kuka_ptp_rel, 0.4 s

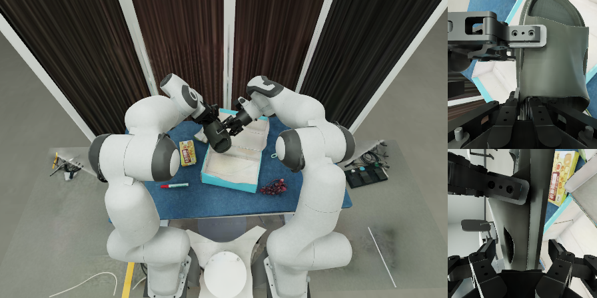R joints -1 30 11 -102 52 96 -89, 523 35 221, -44 77 -45, 23 -39 -89, 70. L joints -2 13 -7 -117 -44 129 129, 589 65 239, 5 -57 -82, -44 73 -53, 7. Camera -149 8 1164, 53 2 -85, 2 -100 0

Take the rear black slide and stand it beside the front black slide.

R: PTP_REL {A1 0.85, A2 -5.25, A3 -4.87, A4 -0.73, A5 -9.36, A6 3.16, A7 14.78}
R: GRIP(70.2)
L: PTP_REL {A1 1.62, A2 -4.55, A3 4.25, A4 -6.57, A5 1.11, A6 7.49, A7 -11.94}
L: GRIP(0.0)
